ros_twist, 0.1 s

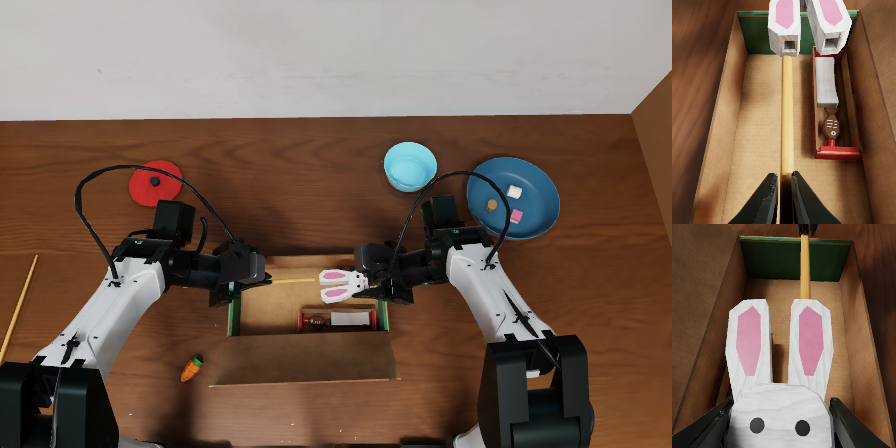R 304 -85 130, -3 83 -56, 100 4 0, 43. L 311 84 132, 3 -80 -60, -100 -3 -2, 7. Camera 78 -32 896, 41 -2 -91, -2 -100 1

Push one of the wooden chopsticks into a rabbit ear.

right_twist: {linear: {x: 0.000, y: 0.000, z: 0.000}, angular: {x: 0.00, y: 0.00, z: 0.00}}
right_gripper: {position: 0.000}
left_twist: {linear: {x: 0.002, y: 0.004, z: 0.003}, angular: {x: 0.00, y: 0.00, z: 0.00}}
left_gripper: {position: 0.000}
